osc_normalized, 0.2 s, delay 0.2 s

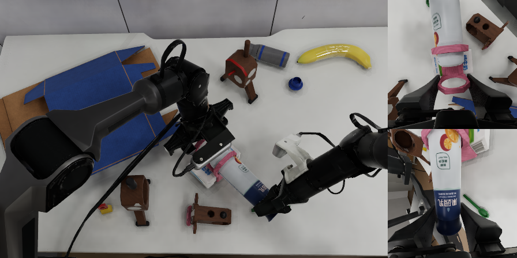R 150 -126 89, -27 67 -69, 50 -52 -70, 49. L 280 -2 94, -15 -12 -98, -63 77 0, 60. Camera -11 -21 851, 40 5 -92, 1 -100 -5

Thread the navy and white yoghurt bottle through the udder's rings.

[0.055, 0.051, 0.001, 0.001, -0.002, 0.007, 0.86, -0.001, 0.002, -0.003, 0.000, 0.000, 0.000, 0.61]
